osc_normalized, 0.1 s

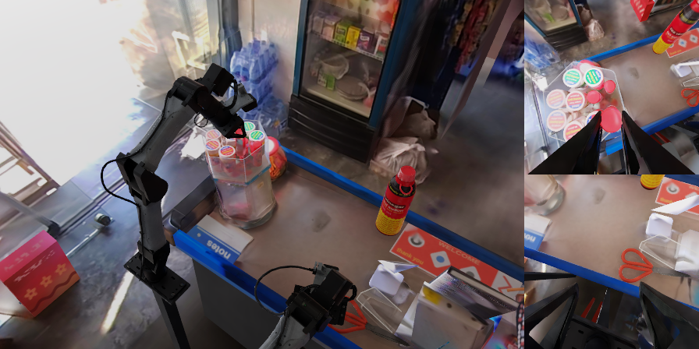R 166 -220 157, 55 21 -81, 38 -93 1, 85. L 373 209 363, 53 -21 -82, -34 -94 2, 28. Camera -332 -415 1198, 54 41 -74, 61 -79 0

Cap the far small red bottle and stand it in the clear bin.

[0.000, 0.000, 0.000, 0.000, 0.000, 0.000, -0.75, 0.017, 0.006, -0.066, 0.010, 0.006, -0.074, 0.56]
